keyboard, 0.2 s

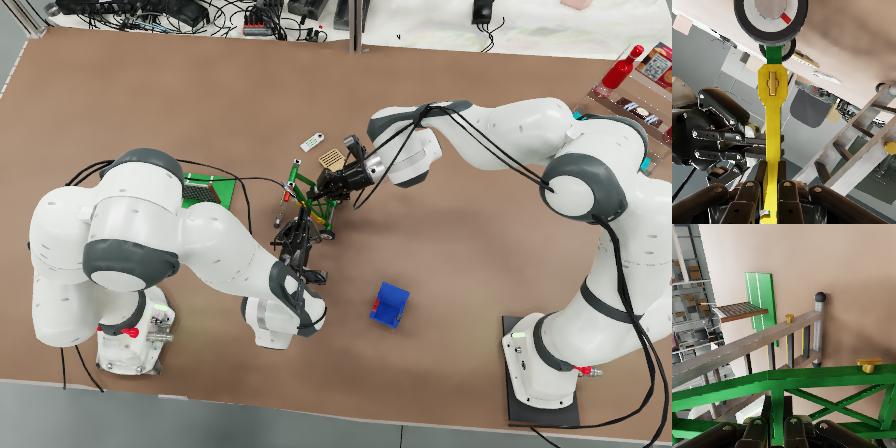R -54 1030 520, -87 46 -20, 48 87 -11, 11. L -74 1026 468, 19 0 98, -87 47 17, 11. Camera 1162, 1 92 39, 100 -1 0

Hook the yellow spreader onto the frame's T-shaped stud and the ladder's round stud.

R> x10 L> a6 f4 w1 k1 l5 x11
